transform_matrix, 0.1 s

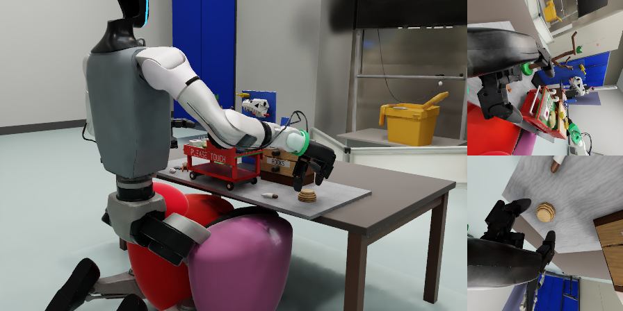R 348 -257 51, 0 0 -100, 100 5 0, 70, tips -2 45 135, -5 126 128, -42 41 60. L 268 187 145, 8 -99 -7, -92 -4 -40, 94, tips -7 -29 131, -10 -140 127, -42 -40 59. Camera -521 -933 352, 66 72 -20, 74 -67 0
right matrix: -0.052 0.999 0.000 0.348 0.999 0.052 -0.003 -0.257 -0.003 0.000 -1.000 0.051; gripper: 0.070; thumb: -0.002 0.045 0.135; index: -0.005 0.126 0.128; middle: -0.042 0.041 0.060
left matrix: -0.392 -0.917 0.078 0.268 -0.098 -0.042 -0.994 0.187 0.915 -0.397 -0.073 0.145; gripper: 0.094; thumb: -0.007 -0.029 0.131; index: -0.010 -0.140 0.127; middle: -0.042 -0.040 0.059

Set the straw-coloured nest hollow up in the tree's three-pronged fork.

right matrix: -0.051 0.999 -0.003 0.347 0.999 0.051 0.001 -0.256 0.001 -0.003 -1.000 0.045; gripper: 0.066; index: -0.006 0.126 0.128
